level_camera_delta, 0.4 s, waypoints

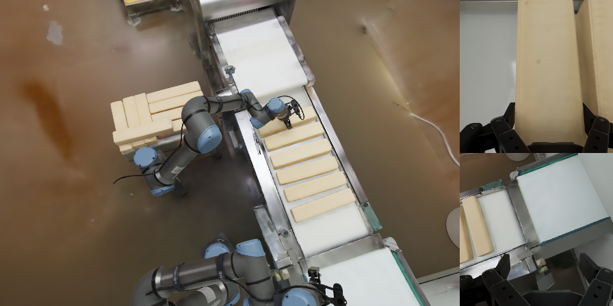R 308 989 -182, 47 88 -4, -4 -2 -100, 88. L 351 1440 661, 40 91 14, 33 0 -94, 78. Camera 1493, 0 95 30, 100 0 0

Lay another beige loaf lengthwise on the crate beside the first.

L502437501500500499499
